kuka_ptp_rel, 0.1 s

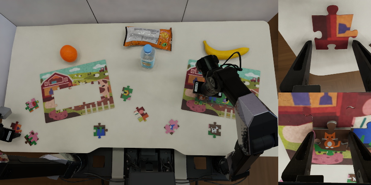R joints 17 118 -85 58 0 29, 304 -226 17, 0 0 -100, -18 -98 0, 49. L joints 62 111 -72 51 2 76, 131 590 12, 0 1 -100, -23 -97 -1, 59. Camera 147 -2 849, 19 5 -98, 1 -100 -5

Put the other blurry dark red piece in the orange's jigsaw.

R: PTP_REL {A1 0.00, A2 -0.14, A3 0.11, A4 -0.09, A5 0.00, A6 0.00}
R: GRIP(45.5)
L: PTP_REL {A1 0.07, A2 0.03, A3 -0.11, A4 0.13, A5 -0.08, A6 0.10}
L: GRIP(37.7)
